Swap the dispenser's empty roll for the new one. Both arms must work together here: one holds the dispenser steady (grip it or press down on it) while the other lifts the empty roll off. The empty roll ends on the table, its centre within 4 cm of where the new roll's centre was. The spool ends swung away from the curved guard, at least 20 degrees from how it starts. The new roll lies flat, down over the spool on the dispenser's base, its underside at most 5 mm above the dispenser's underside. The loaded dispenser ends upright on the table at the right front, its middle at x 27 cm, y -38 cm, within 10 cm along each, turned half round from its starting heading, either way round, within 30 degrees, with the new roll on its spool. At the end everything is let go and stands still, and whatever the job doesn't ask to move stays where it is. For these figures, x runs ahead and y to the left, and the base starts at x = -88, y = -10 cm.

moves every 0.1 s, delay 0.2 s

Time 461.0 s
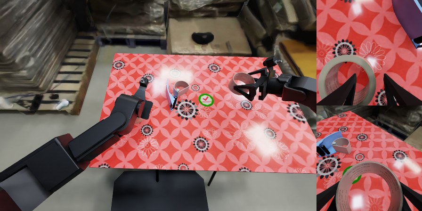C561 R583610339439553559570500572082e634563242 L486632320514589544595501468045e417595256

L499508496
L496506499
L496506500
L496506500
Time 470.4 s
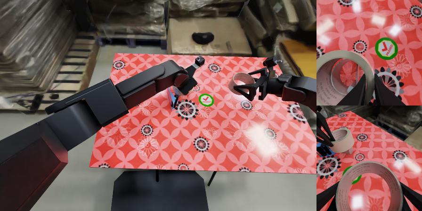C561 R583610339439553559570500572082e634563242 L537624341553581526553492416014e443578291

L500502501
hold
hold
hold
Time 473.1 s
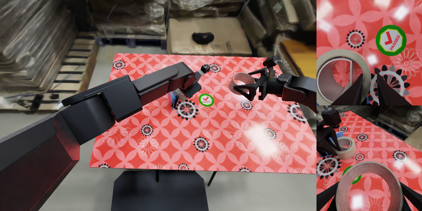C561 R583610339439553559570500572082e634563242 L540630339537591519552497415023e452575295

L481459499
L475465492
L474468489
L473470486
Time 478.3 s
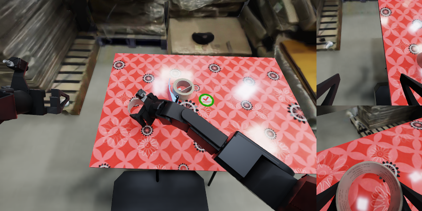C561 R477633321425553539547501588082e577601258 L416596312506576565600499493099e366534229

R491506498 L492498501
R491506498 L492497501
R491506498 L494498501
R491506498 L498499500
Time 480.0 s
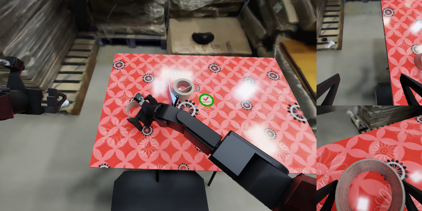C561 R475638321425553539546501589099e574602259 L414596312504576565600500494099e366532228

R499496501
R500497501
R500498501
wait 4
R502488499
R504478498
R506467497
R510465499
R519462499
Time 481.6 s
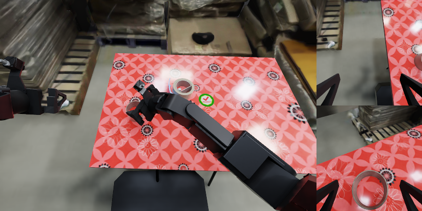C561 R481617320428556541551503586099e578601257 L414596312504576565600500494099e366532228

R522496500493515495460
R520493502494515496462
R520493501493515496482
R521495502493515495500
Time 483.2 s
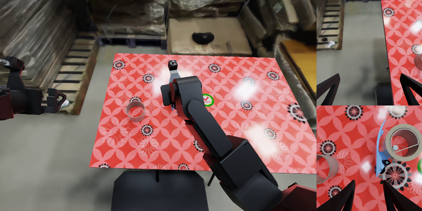C561 R514617324490590542598502520045e567605252 L413596312504576565600500494099e366532228

R509501500498502499500e496498492 L503501498
R510504498 L503502497
R512506497 L505502498
R511507497 L505503498
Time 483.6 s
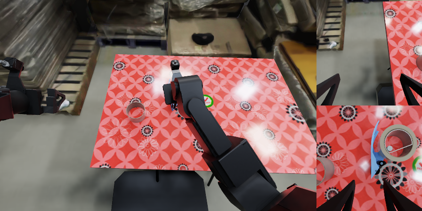C561 R517617326492590542599501517045e566606251 L413597313503575566600501495099e366533228

R513508498 L505503498
R513508498 L505503498
R515508498 L505503498
R514507498499501498500 L505503498
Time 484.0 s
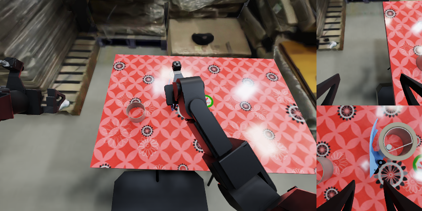C561 R517618326491590542598502517045e566606250 L413597313503575566600501495099e366533228

R512506498 L503502499
R510505498 L502500499
R510505498
R510505498499501498500
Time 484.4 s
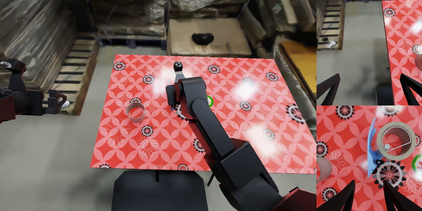C561 R519619326491590542598502517045e568606249 L413598312504576565600500494099e366533228

R510505497499501498500
R508504498
R504501499
hold
hold
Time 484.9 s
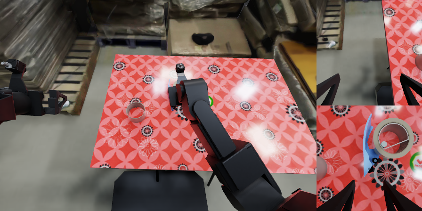C561 R521620325492591541599501516045e569606248 L414598312504576565600500494099e366533229

hold
R499510506
R496519511500500499500
R497518506
R495516504
R494515505
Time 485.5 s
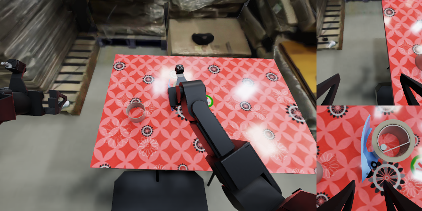C561 R522626327494591541599499516045e569606248 L414598312504576565600500494099e366533228

R495517503
R496514501
R495511500
R495510499e501499501
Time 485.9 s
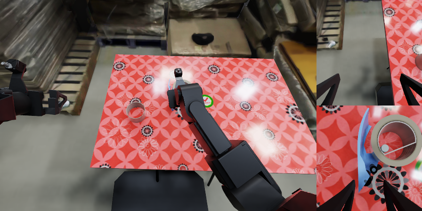C561 R522631329495590542599498516045e569606248 L414598312504576565600500494099e366533228

R495510498e501498501
R495508499
R496509498
R496509498
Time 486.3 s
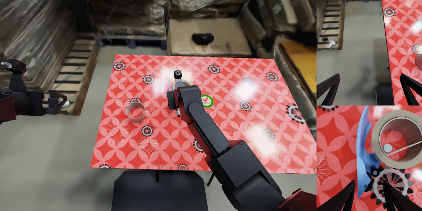C561 R521634330494590542599500516045e569606248 L414598312504576565600500494099e366533228

R496508497
R496505497
R496503497
R495502497
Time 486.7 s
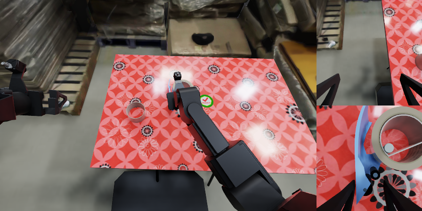C561 R521636330494590542599500515045e569606248 L414598312504576565600500494099e366533228

R496502497
R496502498
R497501499
R498500499500499500460
R498498499500499500460
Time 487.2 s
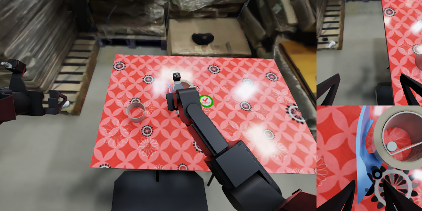C561 R521637329494591541599499516045e569606248 L414598312504576565600500494099e366533228

R499498500500500500470
R500498501500500500481
R499498500500500500481
R500498501500500500481
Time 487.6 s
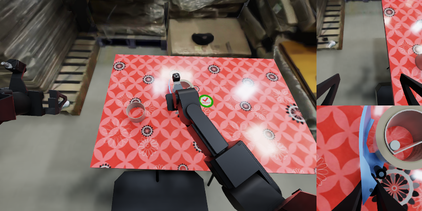C561 R520637329493591541599500517020e569606248 L414598312504576565600500494099e366533228

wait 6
R502488499
R505478498
R518480495502495501490
R532484495504491500490
R541490492504493499490
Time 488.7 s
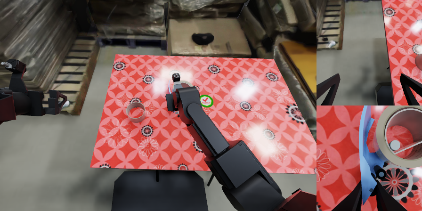C561 R520633327491592538598501521020e572606247 L414598312504576565600500494099e366533229

R540492491503494500490
R535490490503492500490
R538489492504492500490
R528490496504496500490e534485494
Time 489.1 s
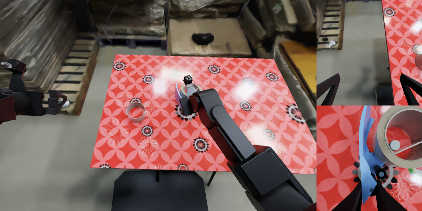C561 R535633322486592536594501533020e587602243 L414598312504576565600500494099e366533229

R528491495503496499490e534483494
R527491492503491500490
R536491490503491499490
R527493493502495499490
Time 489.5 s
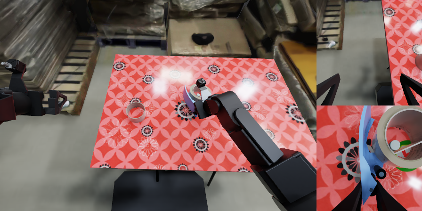C561 R546632319482592536591501542020e601597239 L414598312504576565600500494099e366533229

R527491496503495499490
R527490494503492501490
R541492491503492499490
R533493495502496498490
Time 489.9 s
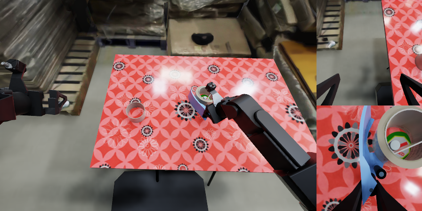C561 R555632314477591534585502552020e612590235 L414598312504576565600500494099e366533229

R529494496501495498490
R529495494502491501490
R543496492502492498490
R538497496500497497490
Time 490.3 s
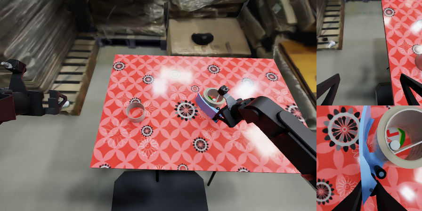C561 R565631311471590532578502563020e622581231 L414598312504576565600500494099e366533229

R530496496500496499490
R529495493502492501490
R542496491501492498490
R537497496500497497490
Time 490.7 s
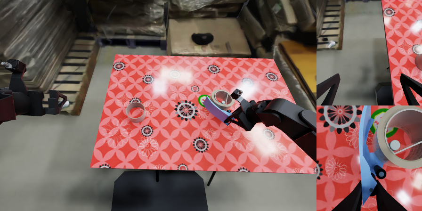C561 R576631307468590529570502571020e631571229 L414598312504576565600500494099e366533229

R532496498501496498490
R530495494502491501490
R543497491500491498490
R538497498500497497490
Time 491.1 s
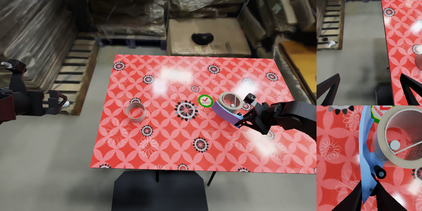C561 R587631304464590526561502579020e636561228 L414598312504576565600500494099e366533229

R533496499501495498490
R531495496502490500490
R543496495500490498490
R536495501501496497490
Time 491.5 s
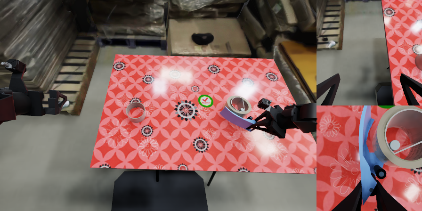C561 R599632300462590521551502586020e640554228 L414598312504576565600500494099e366533229

R532493504502496498490
R531493497502489500490
R542493499501491499490
R534492503501497498490
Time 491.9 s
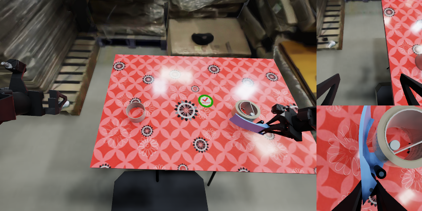C561 R610632297460590515538502593020e642548229 L414598312504576565600500494099e366533229

R530493503502493499490
R531496498501485501490
R528495502500492500490
R529493504501493499490
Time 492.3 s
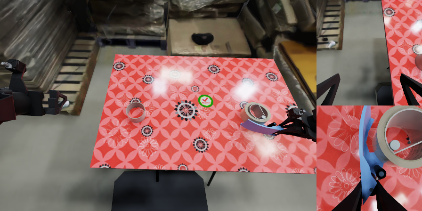C561 R623633295458590509522501597020e643545233 L414598312504576565600500494099e366533229

R529495499501488499490
R528495500501491499490
R524496500501492499490
R521497499500493499490
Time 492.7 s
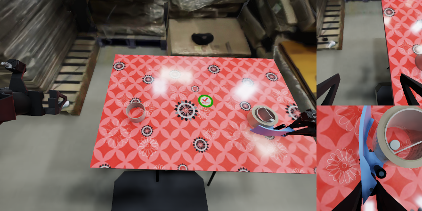C561 R633633295457590503508500600020e643542238 L414598312504576565600500494099e366533229

R518497500500495499490
R515496502501496499490
R510498502
R506500502
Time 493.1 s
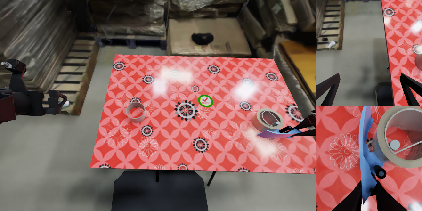C561 R638634294458591499498500600020e643541242 L414598312504576565600500494099e366533229

R504502503
R503504503
R503504503
R499503503
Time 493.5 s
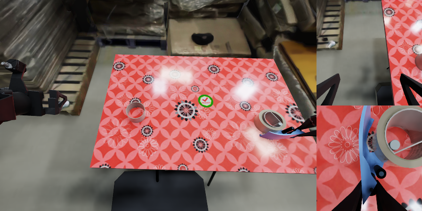C561 R641635293459591499498500600020e642541242 L414598312504576565600500494099e366533229

R496501504
R497499504
R497498504
R497498504
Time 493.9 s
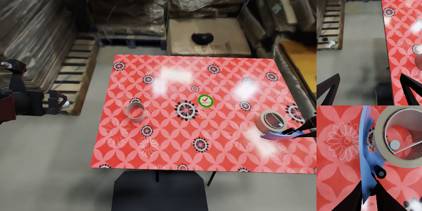C561 R642636293459591499499500600020e642541243 L414598312504576565600500494099e366533229

R497498504
R497499504
R498499503
hold
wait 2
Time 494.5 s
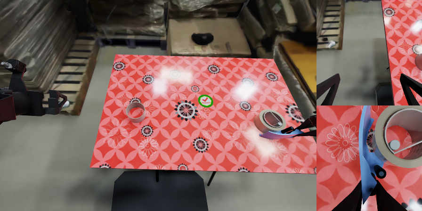C561 R641636294458591500498500600020e642542243 L414598312504576565600500494099e366533229

R500499500500500500525
R500499500500500500525
R500499500500500500521
hold
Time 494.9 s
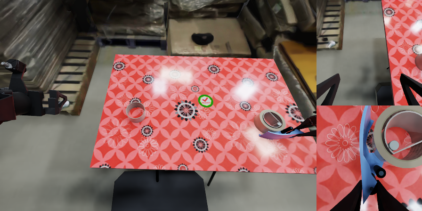C561 R641636294458591500498499600040e642542243 L414598312504576565600500494099e366533229

hold
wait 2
R502488499
R503476499
R505463500
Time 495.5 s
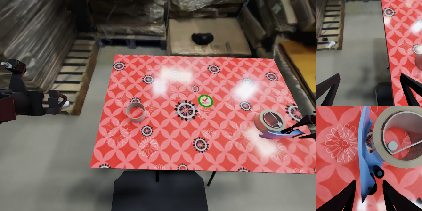C561 R641636294458591499499500600043e642540243 L414598312504576565600500494099e366533229

R510452502
R513448502501499499540
R512447503501499500540
R512456503502499499540
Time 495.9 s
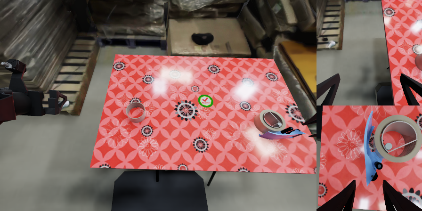C561 R643621294457590499499501600058e644532240 L414598312504576565600500494099e366533229

R511466499501499498523
R506481497499499498511
R501491498
R500496497
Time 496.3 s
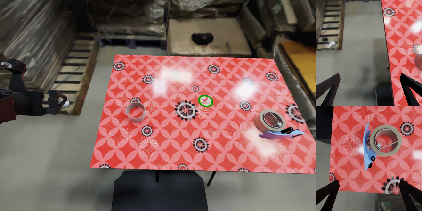C561 R647608295458591500499499600099e646525238 L414598312504576565600500494099e366533229

R500496497
R500496497
R501496497
R501497498
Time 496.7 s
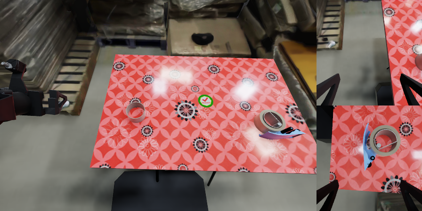C561 R647608295458591500498499600100e646524238 L414598312504576565600500494099e366533229

R501498498
hold
hold
hold
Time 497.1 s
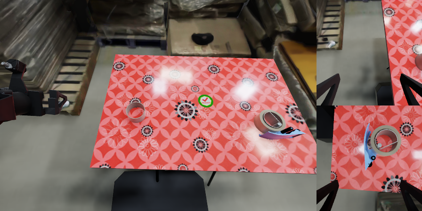C561 R647608295458591499498500600100e646524238 L414598312504576565600500494099e366533229

hold
hold
hold
hold
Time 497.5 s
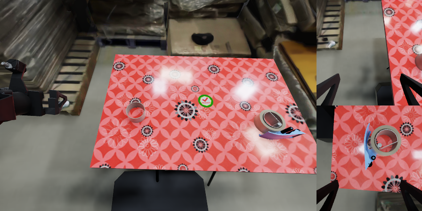C561 R647608295458591499498500600100e646524238 L414598312504576565600500494099e366533229

hold
hold
hold
hold
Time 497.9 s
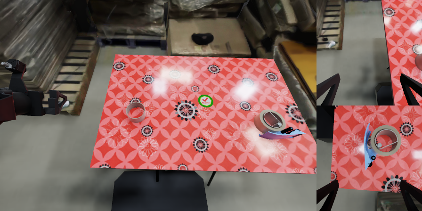C561 R647607295458591499498500600100e646524238 L414598312504576565600500494099e366533229

hold
hold
hold
hold
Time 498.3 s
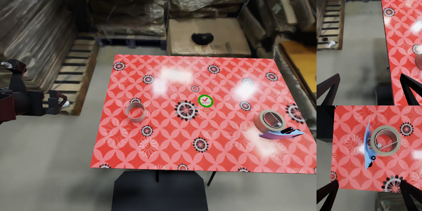C561 R647607295458591499498500600100e646524238 L414598312504576565600500494099e366533229

done
